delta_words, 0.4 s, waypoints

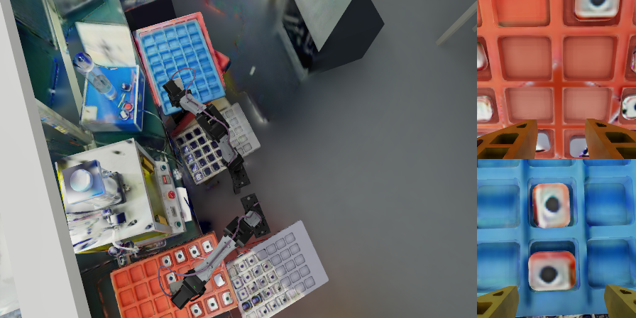R -298 1542 722, -15 87 48, 95 -2 33, 61. L -195 1464 -172, -17 98 -8, -36 1 93, 34. Camera 1615, 0 97 25, 100 0 0

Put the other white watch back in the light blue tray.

R left 3 up 15 near 3 tipleft 1 open 1 L right 7 up 31 tipnear 1 cw 1 tipleft 3 open 1
